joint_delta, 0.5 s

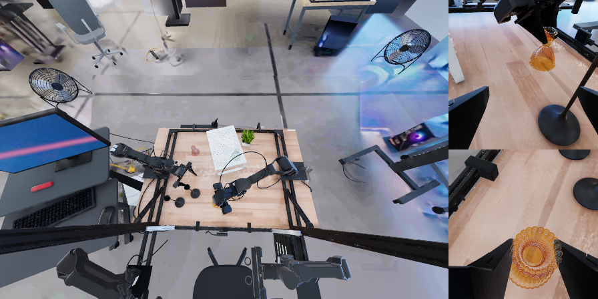R joints 24 123 87 -12 0 0, -220 56 77, -26 62 -74, 92 40 1, 36. L joints -16 30 2 7 12 -1, -95 216 109, -41 -83 -38, -91 41 8, 80. Camera -313 -20 1010, 45 3 -89, 2 -100 -2

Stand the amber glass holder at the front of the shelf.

R469441499441485483464
